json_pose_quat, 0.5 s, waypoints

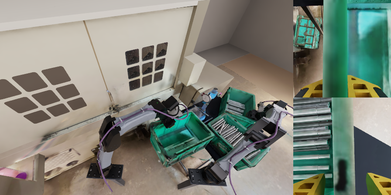R 380 -723 105, 42 -20 -88, -47 -88 -2, 45. L 253 -83 192, 13 -44 -89, -89 -45 9, 8. Camera -123 56 858, 66 3 -75, 5 -100 1
{"right": {"position": [0.380, -0.723, 0.105], "rotation": [0.047, 0.942, -0.236, 0.235], "gripper": 0.045}, "left": {"position": [0.253, -0.083, 0.192], "rotation": [0.159, 0.834, -0.500, 0.172], "gripper": 0.008}}

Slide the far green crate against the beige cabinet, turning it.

{"right": {"position": [0.391, -0.731, 0.094], "rotation": [0.064, 0.936, -0.229, 0.260], "gripper": 0.035}, "left": {"rotation": [0.159, 0.834, -0.500, 0.171], "gripper": 0.000}}
